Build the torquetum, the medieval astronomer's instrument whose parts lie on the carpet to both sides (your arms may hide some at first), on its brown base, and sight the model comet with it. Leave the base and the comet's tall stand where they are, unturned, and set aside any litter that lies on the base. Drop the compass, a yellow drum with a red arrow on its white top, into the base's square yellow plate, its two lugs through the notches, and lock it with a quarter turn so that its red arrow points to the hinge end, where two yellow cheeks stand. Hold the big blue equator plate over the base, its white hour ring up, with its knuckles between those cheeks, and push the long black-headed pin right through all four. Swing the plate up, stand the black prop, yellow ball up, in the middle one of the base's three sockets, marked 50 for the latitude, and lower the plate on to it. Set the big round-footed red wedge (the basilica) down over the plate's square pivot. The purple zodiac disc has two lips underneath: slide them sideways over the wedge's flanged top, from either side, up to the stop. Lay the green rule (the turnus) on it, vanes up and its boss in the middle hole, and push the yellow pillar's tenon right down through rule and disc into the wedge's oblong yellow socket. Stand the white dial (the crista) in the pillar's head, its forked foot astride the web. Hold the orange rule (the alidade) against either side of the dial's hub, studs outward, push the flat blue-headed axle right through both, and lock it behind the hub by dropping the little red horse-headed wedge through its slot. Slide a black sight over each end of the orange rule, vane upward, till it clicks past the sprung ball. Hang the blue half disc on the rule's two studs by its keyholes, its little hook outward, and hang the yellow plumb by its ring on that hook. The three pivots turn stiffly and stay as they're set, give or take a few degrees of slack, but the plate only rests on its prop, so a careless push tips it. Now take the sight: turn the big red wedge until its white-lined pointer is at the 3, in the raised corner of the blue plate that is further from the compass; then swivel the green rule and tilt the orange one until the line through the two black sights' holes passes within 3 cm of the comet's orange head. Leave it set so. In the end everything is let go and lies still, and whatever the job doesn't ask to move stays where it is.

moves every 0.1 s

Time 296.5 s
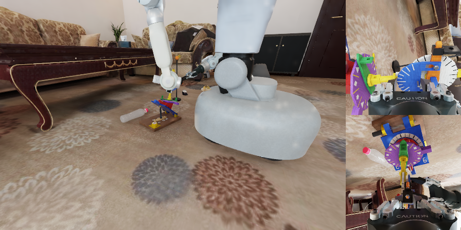C524 R516549519419535453545486412027e646465562 L496558504502531595524408530052e475446437

R501501500501500500516 L500500500500500500507
R501501500501500500505
hold
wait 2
R510497507 L501495489
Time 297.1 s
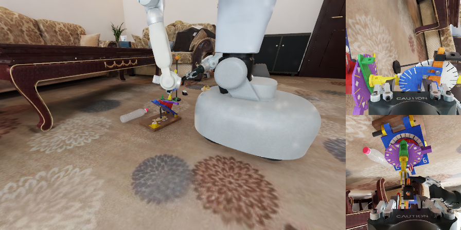C524 R516549519419535453545487412037e647464562 L496558504503531595525408530056e475445436

R519492512 L500491476
R522493521501502494500 L497482463497500497500
R519494527501504490500 L497471460495501494500
R497510531502507484500 L493459477485502484500
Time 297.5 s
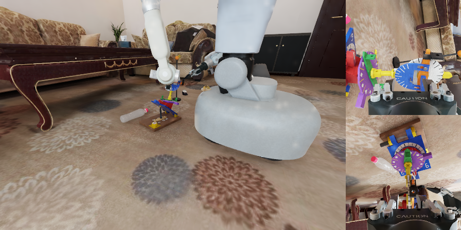C524 R524547527420542456541484410037e651454564 L496551492505534594521408532056e472437432

R478528531503510478500 L492454493476502474500
R465530529504511480488 L491448513475501475477
R465532529504511482488 L491455517472499476477e531410497
R464534528504511484491 L492458525472498477484e534429498
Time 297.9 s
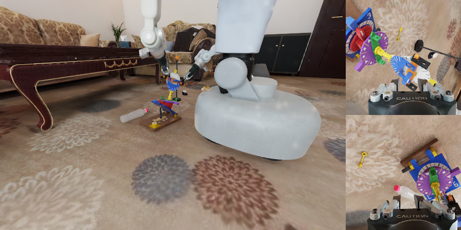C524 R513564541434570473517479404027e640465564 L493533493528566570482432571036e483394436

R464535528505511484500 L489458533473496479500
R465537527505512484500e455540491 L493466536471496482500
R465538526504512485500 L495468537467494481500
R466539526505512486500 L502470543461492480500e503509517
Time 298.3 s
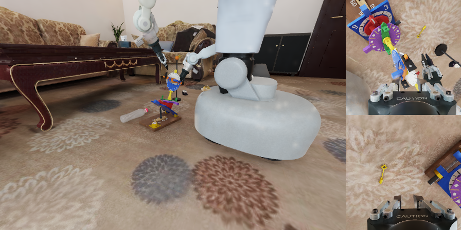C524 R500580552450586488496484401025e621480561 L489525502537581545466467588034e489385438

R467539528506513485500 L509471550456491478500
R468541524506513485500e431516487 L523483548460490479500e487547527
R468542524506513486500e423502490 L535493545465490480500e481560524
R477539522507510488500 L532492535479493485500e482548512
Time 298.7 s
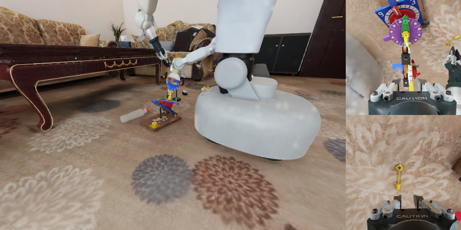C524 R487597561468595503476495403025e595487556 L495524512548587512456512589034e486396444

R483535519506508491500 L515493524495497493500e487527499
R493521510503505495500e468499489 L498497507
R499506506501502498500e487495499 L498500501
R501500506
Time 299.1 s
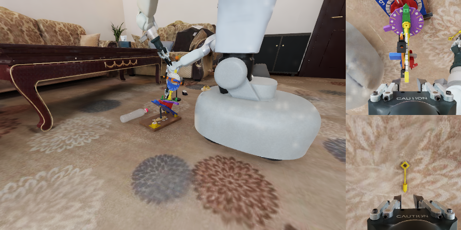C524 R484604564474596508471500404025e583488551 L496523516551585511455515588034e483402444

R501500502
hold
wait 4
R498510501 L507508501499500503500
R497519502 L513514503499501505500
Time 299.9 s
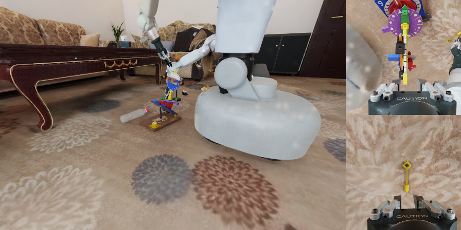C524 R484606565474596508471500404025e581488551 L497525517548587512454514587034e483402444

R499516501 L515510500498502503500e496506498
R499513502e484495496 L511509500e490512491
R497513502e482494496 L512509503500500500500
R498513501 L513510501
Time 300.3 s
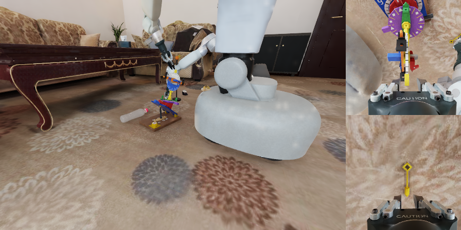C524 R483611565474596508470500404025e576487549 L501529517546588510454514588034e482405444

R499511501 L510507501500501501500e492512493
R499508501 L507506500e489515488
R499506501 L509504502
R498506500e488497495 L507505501
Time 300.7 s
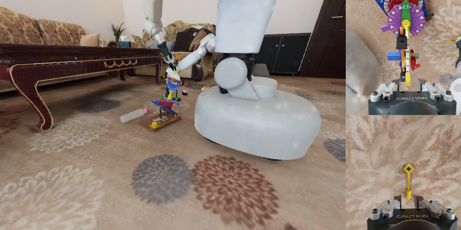C524 R483615566474596508470500405025e573487546 L504532518545589510454514588034e479409442

R497507499e487496495 L506507500e492515492
R498507501 L506507500e490519490
R499505500 L507503501
L504500500
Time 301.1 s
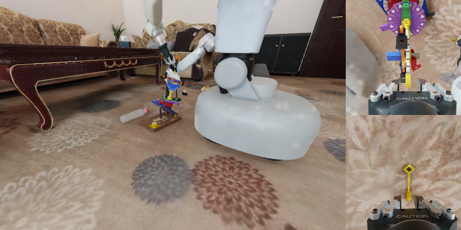C524 R482617566474596508470500405025e570487545 L505534518545589510454514588034e477414439

L502500499
R499500498
R499500498
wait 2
R499501499
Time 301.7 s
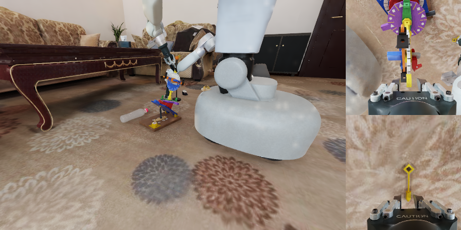C524 R482617566474596508471500404025e570487545 L505534518545589509455514588034e477414439

R499502499
R500502500
R501503501500500499500
R501503501
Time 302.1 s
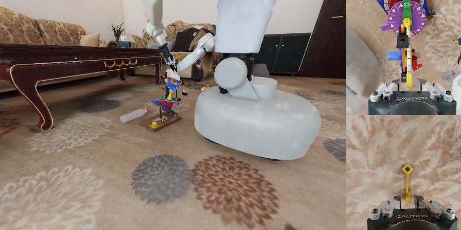C524 R482618565474596508471500404025e569487543 L506534518545589509455514588034e477414439

R501502501
R501502502
R501503501
R500502500e495496500
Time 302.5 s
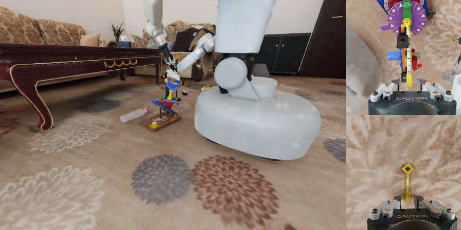C524 R482618565475596508471500404025e568487543 L506534518545589509455514588034e477414439

R500500500
R500500500500500500500
hold
hold
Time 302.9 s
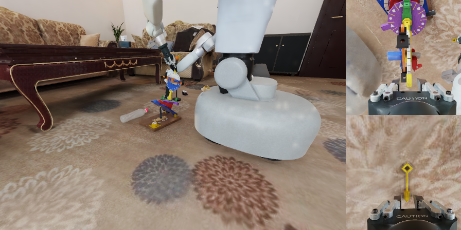C524 R481618565474596508471500404025e567486543 L506534518545589509455514588034e477414439

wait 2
R500500500
R500500500500500500475 L500500500500500501466
R501500500500500500475 L500500500500500501466e497506496
R501500500500500500485 L500499500500500500477e497506496
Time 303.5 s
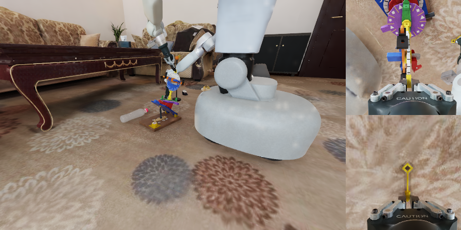C524 R481618565474596508470500404010e567486543 L505534518544589509455513588009e476415439

R500500501500500500491 L502499501500500499491
R500499501500500500491 L501500501500500500491
R500499502500500500491 L501500501500500500491
R500500500
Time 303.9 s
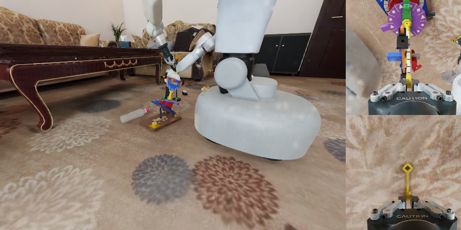C524 R481618565474596507470499404010e567486543 L505534518544589509454514588010e476415438

hold
hold
hold
hold
L499500500501496501491
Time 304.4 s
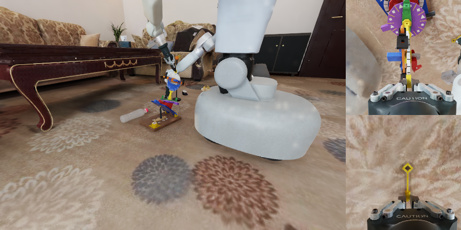C524 R481618565474596507470499404010e567486543 L505534518544589510453513587010e476415437

L498501500502491502491
L498501499502489503491
L498501499502489503491e490506476
L498500499503488503491e488510472
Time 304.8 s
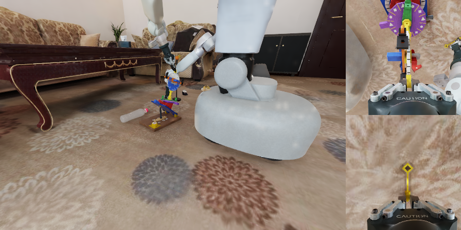C524 R481618565474596507470499404010e567486543 L504534518538590520439509579010e473415430

L499500499503487503491
L500501499503487504491
L500501499503486504491
L498500498503485504491
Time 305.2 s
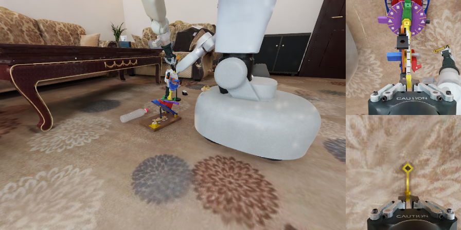C524 R481618565474596507470499404010e567486543 L504534519528591531423502564010e470417421

L498500498503485504491
L499500498504484504491
L499500498504484504491
L499500497503484504491
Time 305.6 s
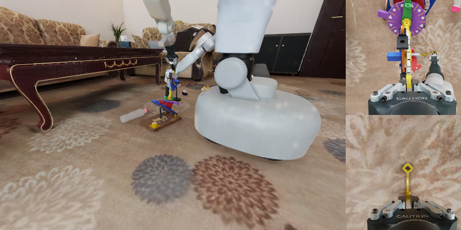C524 R481618565474596507470499404010e567486543 L503534519514590542410494543010e468421414

L499500498503484504491e500498496
L500500497504484504491e501494502
L500500497503485505491
L500500497503485505491
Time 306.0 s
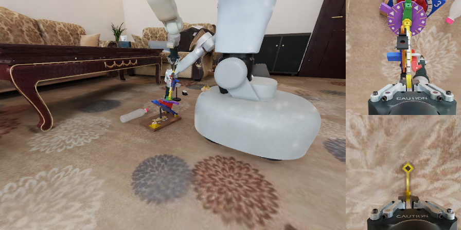C524 R481618565474596507470499404010e567486543 L502534518497588548403487519010e468422413

L500500498504484504491
L500500498504484504491e501507509
L500501498503485504491e501507513
L500501498503486504491
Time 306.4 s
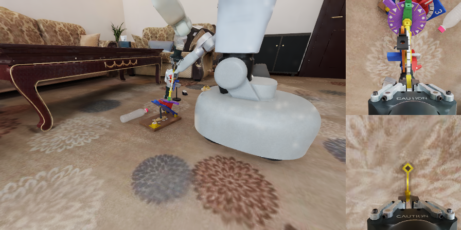C524 R481618565474596507470499404010e567486543 L502533518482585550402481497010e468426416

L500500497503486504491
L500500497503487504491
L500501498502487503491
L500501499502487503491
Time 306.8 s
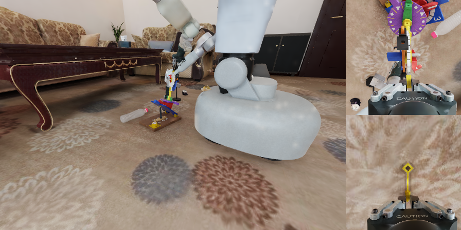C524 R481618565474596507470499404010e567486543 L501533517466581548407477473010e469434422

L500501499502488503491
L500501499502490503491e504519511
L500501499502491502491e504517510
L500501499501495501491
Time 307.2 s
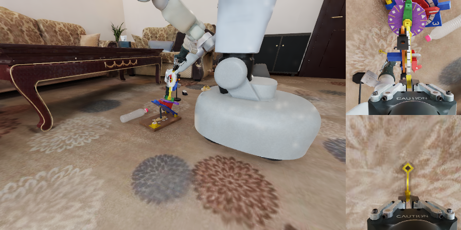C524 R481618565474596507470499404010e567486543 L501533517457578545412475459010e471440427

hold
hold
hold
R503492497497506502491
R506485494494511505491
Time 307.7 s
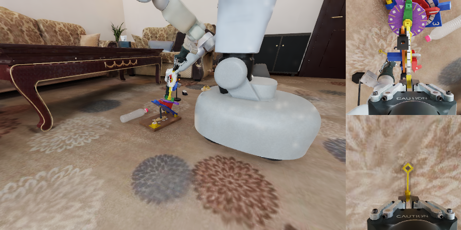C524 R482616565473596507465497407010e572486546 L501533517456578544412475459010e471440427

R513484484485522509491
R517486473478531512491
R522485469474533512491
R523483467472534511490
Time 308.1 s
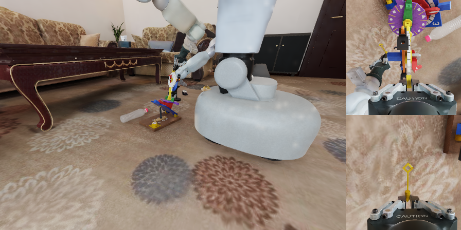C524 R489611558460591495435467431010e592489553 L501533517456578544412474459010e471440427

R524479468471533509490
R525476466469532507490e559504499
R525471467467531505490
R525468466466529504490
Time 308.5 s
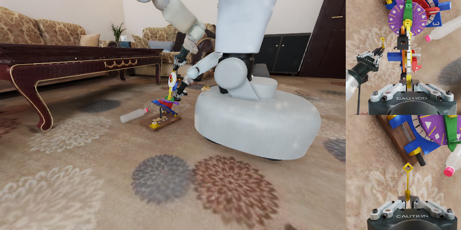C524 R500600543442578477420440500010e619491552 L501533517456578545412474459010e471440427

R524465467465527502490
R524462467463526501490
R521458468462524499490
R520457467461521498490
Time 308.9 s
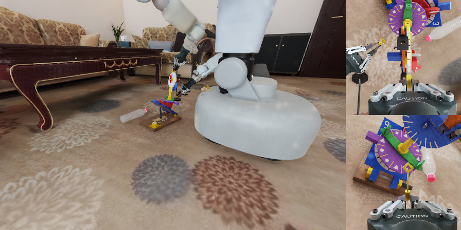C524 R508584529429560462432458560010e637489549 L501533517456578545412474459010e471440427

R514457469462519497490
R512460470462517495490
R503473474472511497490e514505486
R496487479482506498490e504511486
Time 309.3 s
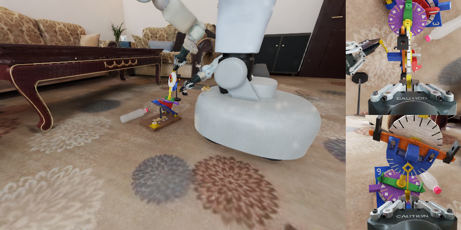C524 R511570517423544453447496585010e646488545 L501533517456578545412474459010e471440427

R495494488491503499490
R499498498
hold
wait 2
R500500501501500498490
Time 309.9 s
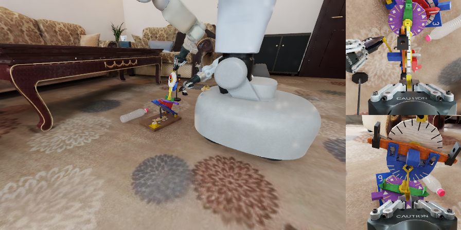C524 R511570516423543453448501586010e646490544 L501533517456578545412474459010e471440427

R500501502503500495490
R499500503504499495490
R499499502504499495490
R500501501504500494490
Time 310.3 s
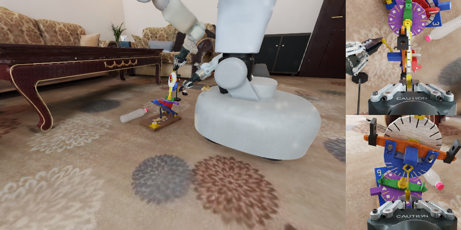C524 R511570517427551455448501585010e645488546 L501533517456578545412474459010e471440427

R500500500503500494490
R500499499502499497490
hold
hold
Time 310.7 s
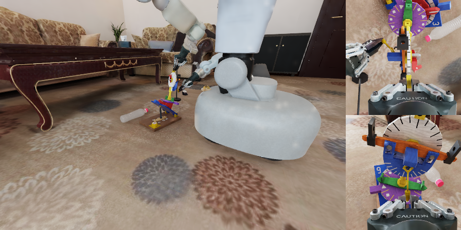C524 R511570517429555456448500585010e645487547 L501533517456578545413474459010e471440427

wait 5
R498501500
R497501499
R497501498
R497502497
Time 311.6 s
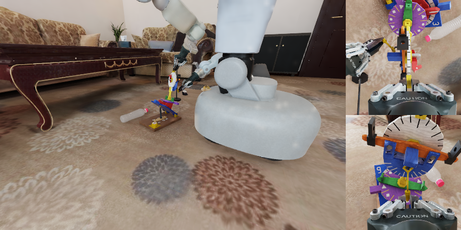C524 R510571517429555456447500585010e645488547 L501533517456578545413474459010e471440427

R496502498499501501490
R496503498499501502490
R497503498498502503490
R498504497497502503490
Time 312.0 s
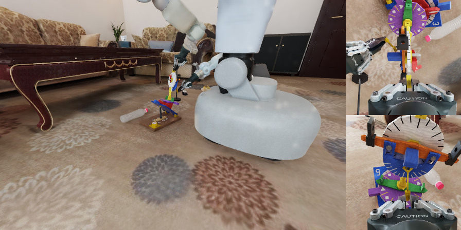C524 R509571516427552456448500586010e644489545 L501533517456578545413474459010e471440427

R497503497497502504490
R496502498497502505490
R496502499497502505490
R496503500497502505490
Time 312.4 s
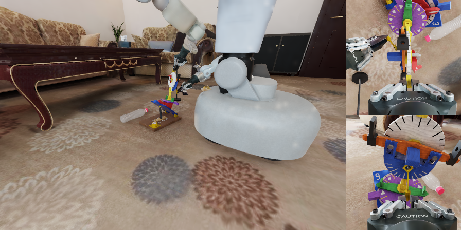C524 R507571515422545455450499586010e644492543 L501533517456578544413474459010e471440427

R496502499497502505490
R496503498496502505490
R495502498496503506490
R495503499496503507490
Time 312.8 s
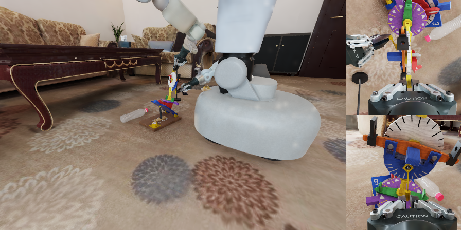C524 R505572514418535455452499588010e643495539 L501533517456578544413474459010e471440427

R494503498495503508490
R493503498495503508490
R500500500500500500490
R500500500500500500490
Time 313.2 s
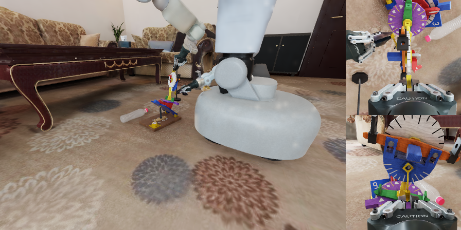C524 R504572513415528455453499588010e641498536 L501533517456578544413474459010e471440427

R498496500499500503490
R499502498
hold
hold
